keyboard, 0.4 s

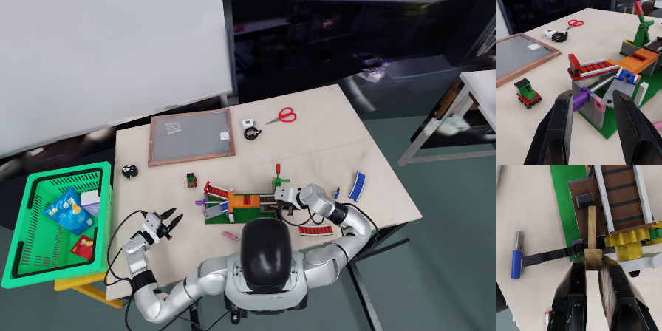R 104 991 410, -48 87 11, 20 -2 98, 11. L -262 920 361, 65 17 74, 76 0 -66, 29. Camera 1095, -2 86 51, 100 2 0

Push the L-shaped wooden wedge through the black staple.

R> a3 w5 q6 x11
